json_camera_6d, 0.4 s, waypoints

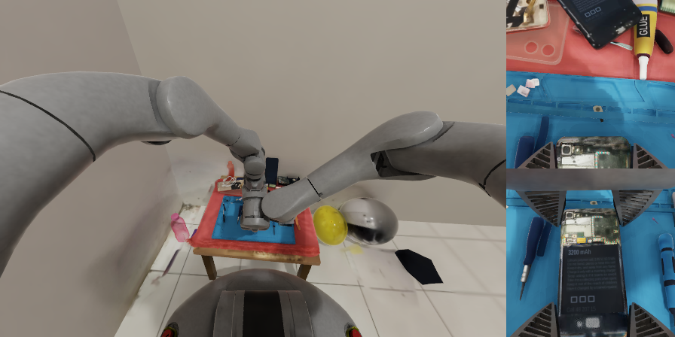R 8 237 741, 1 41 91, 100 1 -1, 63. L 7 172 829, 1 62 79, 100 1 -1, 64. Base. Camera 668, 0 -81 -59
{"right": {"position": [0.008, 0.237, 0.741], "rotation": [0.019, -0.914, 0.406, 1.000, 0.015, -0.014], "gripper": 0.063}, "left": {"position": [0.007, 0.172, 0.829], "rotation": [0.013, -0.788, 0.616, 1.000, 0.007, -0.012], "gripper": 0.064}, "base": [0.000, 0.000, 0.000]}

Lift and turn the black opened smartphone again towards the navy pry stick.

{"right": {"position": [0.005, 0.244, 0.748], "rotation": [0.038, -0.911, 0.410, 0.999, 0.028, -0.030], "gripper": 0.024}, "left": {"position": [0.008, 0.179, 0.836], "rotation": [0.039, -0.786, 0.616, 0.999, 0.029, -0.026], "gripper": 0.024}, "base": [0.000, 0.000, 0.001]}
